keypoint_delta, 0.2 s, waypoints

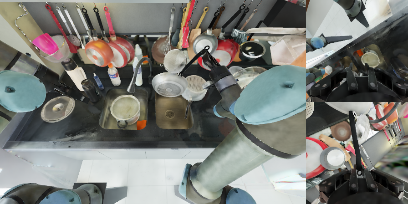R 262 361 532, -31 -16 94, -77 -54 -35, 20. L -279 412 284, 45 89 9, -80 36 49, 46. Camera 758, 1 83 55, 100 -2 0

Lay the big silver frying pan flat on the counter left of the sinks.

R496503485484488494515510507 L511506510514499487501497486
